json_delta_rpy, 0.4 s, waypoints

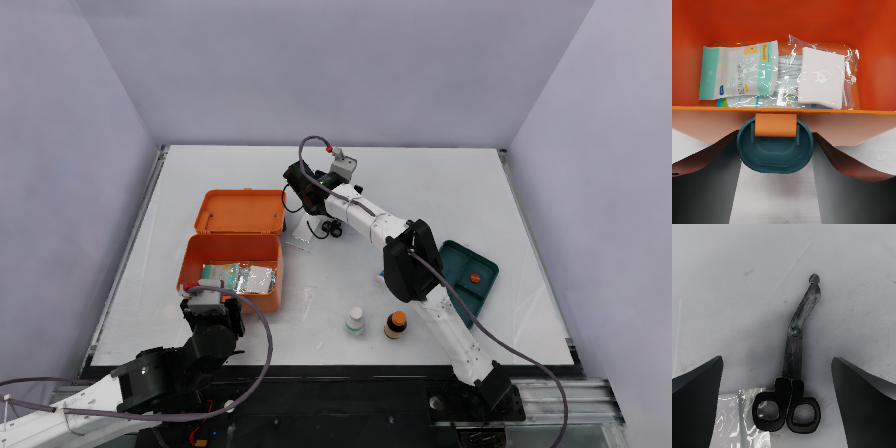R 493 -21 56, 66 -37 -65, -47 -88 2, 76. L 186 232 106, 94 0 -33, 1 -100 2, 49. Camera -96 9 839, 56 -2 -83, -2 -100 2

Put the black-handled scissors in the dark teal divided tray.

{"right": {"position": {"x": -6.1, "y": -10.4, "z": -45.0}, "rotation": {"roll": 0.0, "pitch": 0.1, "yaw": -1.6}, "grip": 0.44}, "left": {"position": {"x": -1.0, "y": 1.8, "z": -1.9}, "rotation": {"roll": 1.5, "pitch": 0.4, "yaw": -0.4}, "grip": 0.06}}
